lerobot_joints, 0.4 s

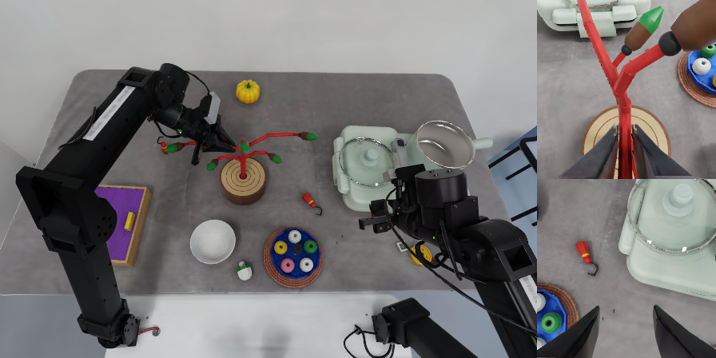R joints 15 50 60 -63 0 3, 225 -254 224, 56 11 -82, 20 -98 0, 39. L joints -15 118 111 -72 49 76, 386 69 197, -8 -75 -65, -99 10 0, 8. Camera 0 6 770, 46 -4 -89, -1 -100 4
{"right_j1.pos": 14.5, "right_j2.pos": 49.7, "right_j3.pos": 60.4, "right_j4.pos": -63.0, "right_j5.pos": 0.3, "right_j6.pos": 3.1, "right_grip.pos": 43, "left_j1.pos": -15.3, "left_j2.pos": 117.8, "left_j3.pos": 111.1, "left_j4.pos": -72.0, "left_j5.pos": 49.3, "left_j6.pos": 76.0, "left_grip.pos": 9}

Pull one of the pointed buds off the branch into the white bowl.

{"right_j1.pos": 14.2, "right_j2.pos": 57.7, "right_j3.pos": 63.8, "right_j4.pos": -53.3, "right_j5.pos": -9.3, "right_j6.pos": -5.0, "right_grip.pos": 37, "left_j1.pos": -15.6, "left_j2.pos": 118.5, "left_j3.pos": 111.1, "left_j4.pos": -72.4, "left_j5.pos": 48.3, "left_j6.pos": 76.0, "left_grip.pos": 0}
